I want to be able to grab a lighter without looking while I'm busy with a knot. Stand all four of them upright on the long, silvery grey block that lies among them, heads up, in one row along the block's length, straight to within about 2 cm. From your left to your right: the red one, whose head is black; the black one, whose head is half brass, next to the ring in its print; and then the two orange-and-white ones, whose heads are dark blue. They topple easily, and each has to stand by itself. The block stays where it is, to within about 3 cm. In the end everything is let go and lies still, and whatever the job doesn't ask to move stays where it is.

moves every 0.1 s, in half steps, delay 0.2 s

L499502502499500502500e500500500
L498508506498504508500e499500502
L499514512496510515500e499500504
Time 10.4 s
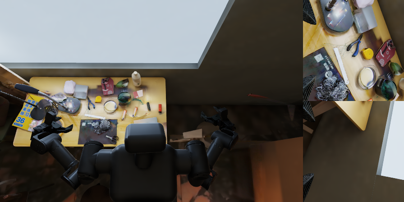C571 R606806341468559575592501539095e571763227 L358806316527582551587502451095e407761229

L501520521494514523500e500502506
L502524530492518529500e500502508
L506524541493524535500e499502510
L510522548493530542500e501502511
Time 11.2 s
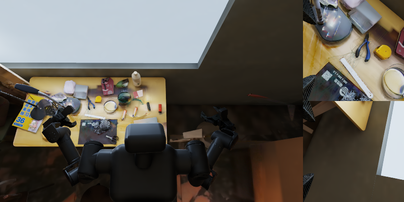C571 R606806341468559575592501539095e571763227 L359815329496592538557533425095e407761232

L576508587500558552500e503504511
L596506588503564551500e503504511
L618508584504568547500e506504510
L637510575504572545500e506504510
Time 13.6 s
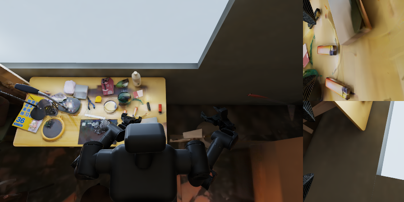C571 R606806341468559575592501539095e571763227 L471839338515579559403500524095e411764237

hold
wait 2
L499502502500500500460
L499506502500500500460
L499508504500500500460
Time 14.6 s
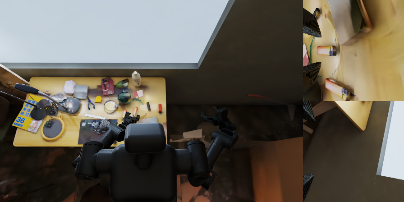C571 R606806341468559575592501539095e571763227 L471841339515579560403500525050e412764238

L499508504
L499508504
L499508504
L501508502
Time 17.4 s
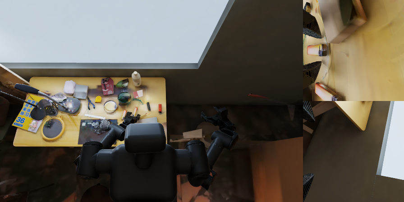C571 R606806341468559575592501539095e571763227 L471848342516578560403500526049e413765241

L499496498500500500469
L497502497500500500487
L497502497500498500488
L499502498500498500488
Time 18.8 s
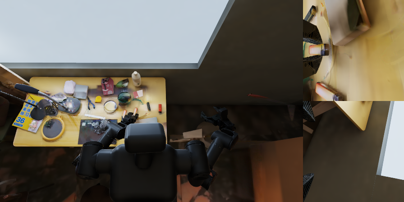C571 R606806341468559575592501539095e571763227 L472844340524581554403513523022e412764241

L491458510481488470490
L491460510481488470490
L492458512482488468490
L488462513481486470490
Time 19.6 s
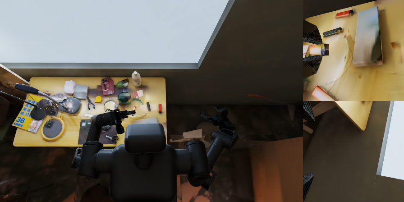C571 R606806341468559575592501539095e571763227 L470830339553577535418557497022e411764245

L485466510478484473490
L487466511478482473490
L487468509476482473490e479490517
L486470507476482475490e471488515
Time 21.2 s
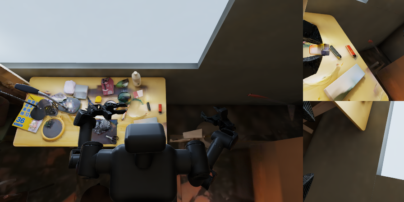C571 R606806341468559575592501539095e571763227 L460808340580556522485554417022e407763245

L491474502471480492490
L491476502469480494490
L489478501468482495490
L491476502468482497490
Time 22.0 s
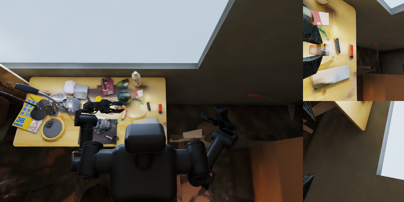C571 R606806341468559575592501539095e571763227 L455802339578561516514507401022e409763243

L505490505
L504494501
L501496502
L501496502
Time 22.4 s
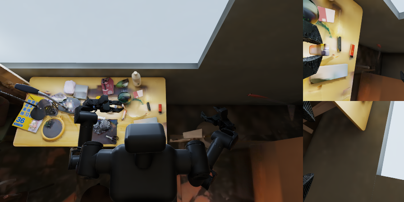C571 R606806341468559575592501539095e571763227 L455801339577563513518499402022e407762245

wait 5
R497502503501498498500e501500502
R486504515500494494500e502502507
R469510529498486485500e504502516
R451510545500476477500e508504525
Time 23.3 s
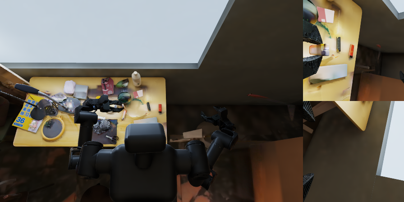C571 R605807342468560574592499540095e572763228 L455800339577563514518499402022e407762245

R435512557502470471500e510504532
R421516563501464467500e511504536
R403514569502456461500e513504543
R390512570506450456500e513502545
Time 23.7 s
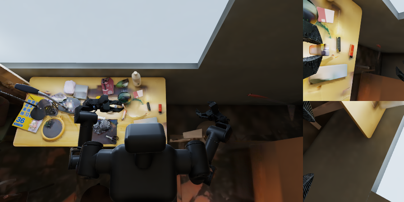C571 R593810352467567567580482558095e573764233 L455800339577563514518500402022e407762245

R379514565507444450500e512502547
R371516556508438446500e514500549
R363516546511434443500e514498549
R363520533512432441500e514496549
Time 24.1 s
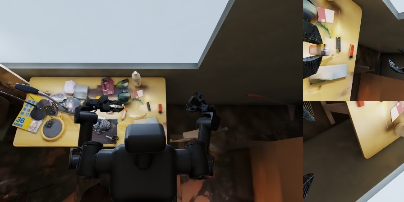C571 R570814364469576557540456580095e575764241 L455800339577563514518500402022e407762245

R363526517512428441500e514494547
R369532502514426440500e515492545
R383540487514426440500e516492542
R396548472512426441500e514490539
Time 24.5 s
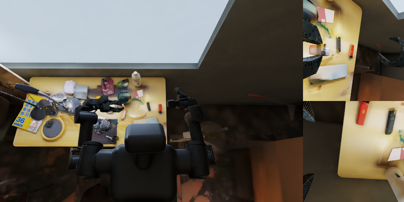C571 R543820368478583551475445579095e578763251 L455800339577563514518500402022e407762245

R417550463512428441500e515490535
R437552456511432443500e516488531
R457554453510438449500e515488527
R473552455509444453500e514488525
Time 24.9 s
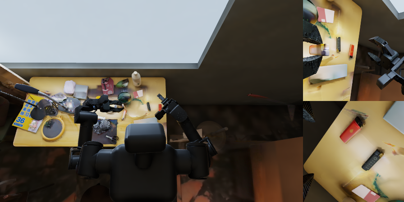C571 R525830360489586549420463547095e580762257 L455800339577563514518500402022e407762245

R487548457508450456500e513490522
R495542464506456462500e512490518
R504534470504466470500e510492515
R505524481504476478500e508494510
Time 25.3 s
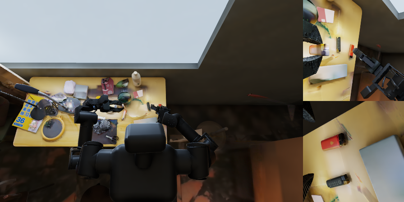C571 R522840351497585552401490512095e583760262 L455800339577563514518500402022e407762245

R505514489502486486500e504496507
R503506497500494494500e503498503
R504500501
R503500503
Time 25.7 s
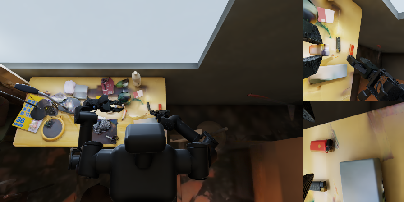C571 R522844348500585553400500500095e584759263 L455800339577563514518500402022e407762245

hold
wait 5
R503502503500502500460
R507504504500504500460
R505504503501504502460
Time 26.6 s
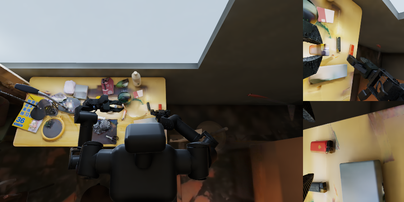C571 R523844348501585553400501501091e584759263 L455800339577563514518500402022e407762245

R505504503501504502471
R508508502500504500487
R506506502498504499495
R502504501
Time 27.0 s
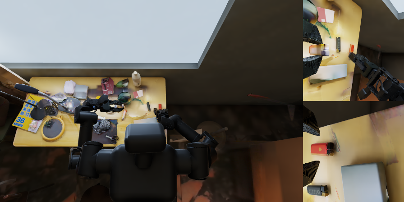C571 R525844350502584553400500503049e584759263 L455800339577563514518500402022e407762245

R505504503500504500500
R503504503
R499508502
R498512499
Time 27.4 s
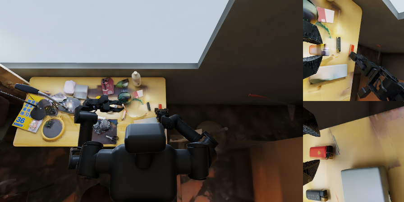C571 R526845350503585553400501505048e583759263 L455800339577563514518500402022e407762245

R497512497
R495508497
R495510497
R495512497
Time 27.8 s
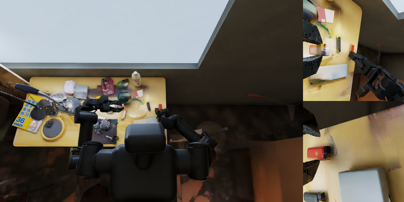C571 R526847351504585553400501506048e582760263 L455800339577563514518500402022e407762245

R495514497
R495510497
R497514495
R500500500500500500500
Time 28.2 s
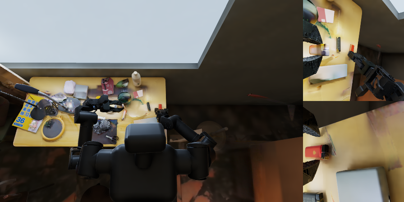C571 R526848351503584554400500506048e582760263 L455800339577563514518500402022e407762245

R500500500
hold
hold
R499498498500500500464
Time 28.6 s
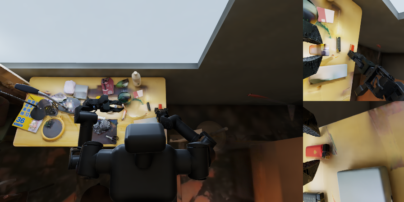C571 R526848352503584554400500506048e581760264 L455800339577563514518500402022e407762245

R499494498500500500464
R501496498500500500472
R501502496500500500487
R501502496500500500487
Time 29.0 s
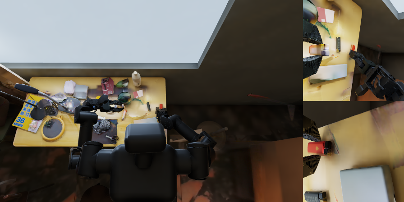C571 R526847352503584554400500506026e581760264 L455800339577563514518500402022e407762245

R499502496500500500487
R499502496
R499502496
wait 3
R497472497493504504490
R495444495487508509490
R485404500483514516490
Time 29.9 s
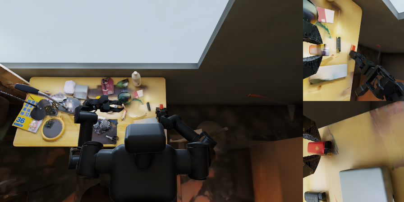C571 R525847350503586551400500507026e582760264 L455800339577563514518500402022e407762245

R476386496478518519490
R458382493480520521490
R445388483479520523490
R459432491488510515490
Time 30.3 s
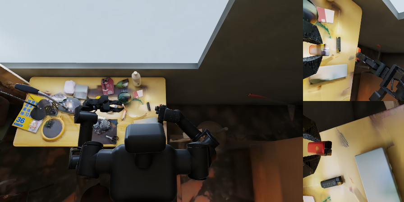C571 R521827346498593536403490520026e583759265 L455800339577563514518500402022e407762245

R485472508498502506490
R500494506
R500496506
R500496506
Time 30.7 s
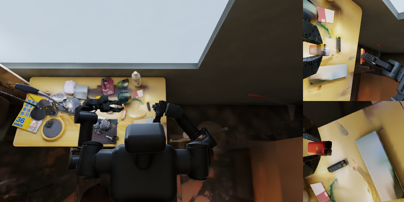C571 R516819344493595531404485525026e580760267 L455800339577563514518500402022e407762245

R500496506
R501496504
hold
hold
hold
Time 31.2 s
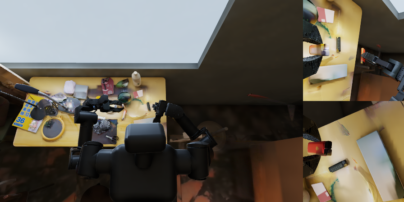C571 R516819345493595531404485525026e580760267 L455800339577563514518500402022e407762245

R495504497497502503490e497502497
R481514485489506509490e492504498
R463530467478512521490e486506496
R447540452467518528490e483508495
R437544442458524534490e477510494
R426540436450528540490e471512494
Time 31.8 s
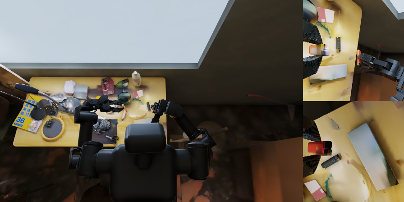C571 R509823339482597518409477535026e578761267 L455800339577563514518500402022e407762245

R422534435445534543490e469512492
R421526441441538542490e467512491
R422520446440540540490e465512493
R426512453443540536490e467510491
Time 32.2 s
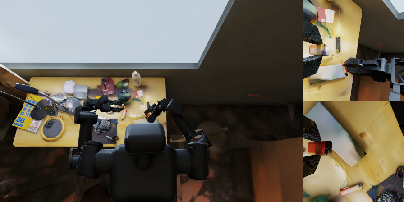C571 R493829326454588488430471565026e572763266 L455800339577563514518500402022e407762245

R434506459446538533490e470510490
R446504469449534528490e473508493
R458502478456528523490e476506496
R469502485469522516490e483504495
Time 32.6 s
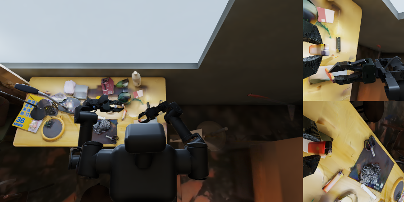C571 R479830319429565473456489589026e566764264 L455800339577563514518500402022e407762245

R482504491481514509490e489502495
R493504494491504504490e494502498
R499504498
hold
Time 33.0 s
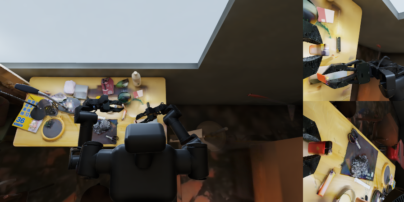C571 R475830317421554472466500594026e564765264 L455800339577563514518500402022e407762245

hold
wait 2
R500504500
R500510500
R500510500
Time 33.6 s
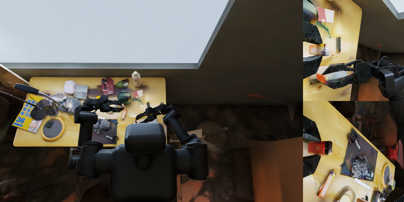C571 R475830317421554471466500594026e563765264 L455800339577563514518500402022e407762245

R500510500e517494515
R498512499e520492518
R508516500
R504512499
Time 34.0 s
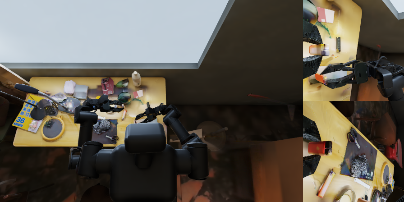C571 R474832317421554472466500594026e564765266 L455800339577563514518500402022e407762245

R502510501
R500510500e511494511
R498510499e513492514
R506514500
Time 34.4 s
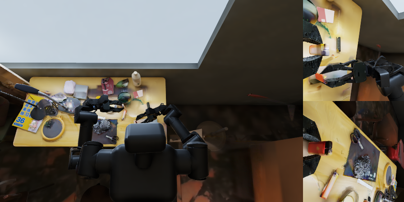C571 R474834317420554472467500594026e565764268 L455800339577563514518500402022e407762245

R504514499
R502514501
R500500500500500500490
R500500500
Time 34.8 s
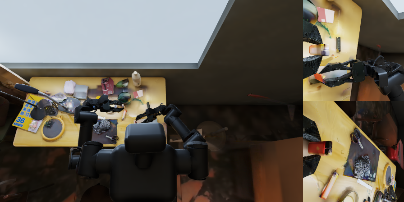C571 R474835317420553471466499594026e566763270 L455800339577563514518500402022e407762245

hold
hold
hold
R502502499500500500522
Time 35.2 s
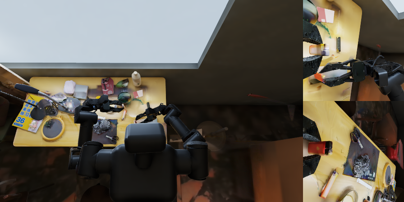C571 R474834317420553471466499594026e566763270 L455800339577563514518500402022e407762245

R502502499500500500522
R508492500500500500518
R515484504500500500508
R543452516e552488500
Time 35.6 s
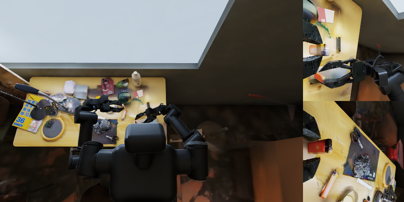C571 R475834317421554471466500594045e568762270 L455800339577563514518500402022e407762245

R568424525e573480497
R553450519
R518484509
R501500498
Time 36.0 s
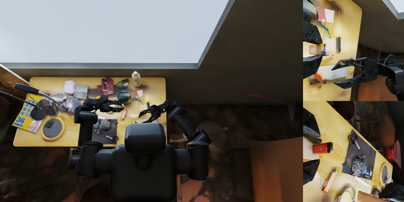C571 R484824321421554472466499594047e575761269 L455800339577563514518500402022e407762245

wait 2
R503500505507494496500
R505502512515488492500
R510502523524482488500
R513504528529478485500
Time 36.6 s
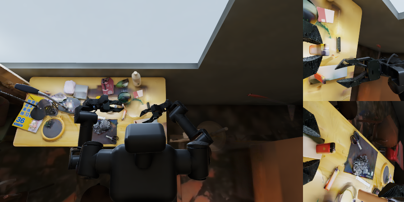C571 R484825321423557471462496592047e576760271 L455800339577563514518500402022e407762245

R514504531529478483500
R512502532531478484500
R513502530531478486500
R513502530531478486500
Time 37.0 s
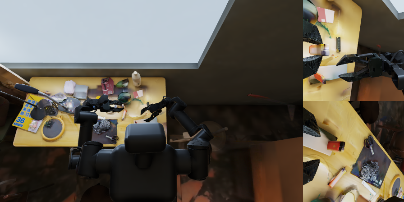C571 R487826326435572473447483583047e577757276 L455800339577563514518500402022e407762245

R514504533531478484500
R512504532531476484500
R510504532529476483500
R510504532529478485500
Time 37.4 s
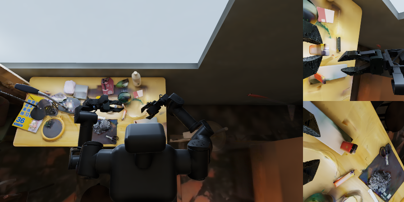C571 R490828332449583480432474568047e577755281 L455800339577563514518500402022e407762245

R508504531531478486500
R511506528531478484500
R511506528531478484500
R511506528529476485500
